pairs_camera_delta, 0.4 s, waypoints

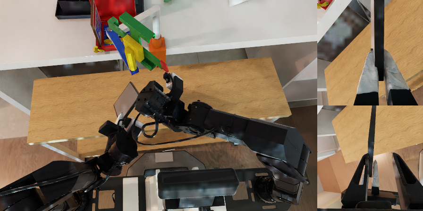R -40 -8 674, -46 -22 86, 74 44 51, 32. L -119 37 729, 4 -71 70, 75 48 45, 9. Camera 705, 0 -38 -93

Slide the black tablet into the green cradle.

R: position x=-21 y=-8 z=+10 rotation rx=-3.3 ry=+1.5 rz=+0.9 grip=+1 | L: position x=-1 y=+0 z=+0 rotation rx=+0.2 ry=-0.4 rz=+0.0 grip=-9
